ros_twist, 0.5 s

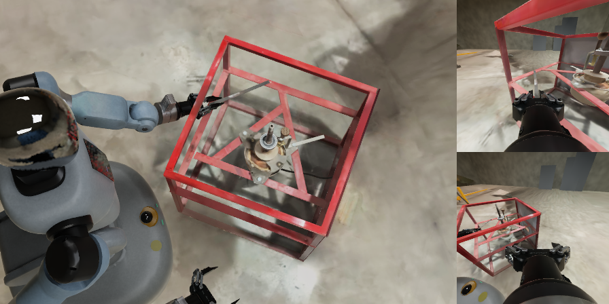R 303 -340 572, 79 19 -58, 25 -97 1, 104. L 509 288 323, 92 4 -38, 4 -100 0, 20. Camera 242 -499 2172, 12 31 -95, 94 -35 0

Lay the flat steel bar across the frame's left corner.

right_twist: {linear: {x: 0.000, y: 0.000, z: 0.000}, angular: {x: 0.00, y: 0.00, z: 0.00}}
right_gripper: {position: 0.104}
left_twist: {linear: {x: -0.027, y: -0.003, z: 0.026}, angular: {x: 0.00, y: 0.00, z: 0.00}}
left_gripper: {position: 0.025}
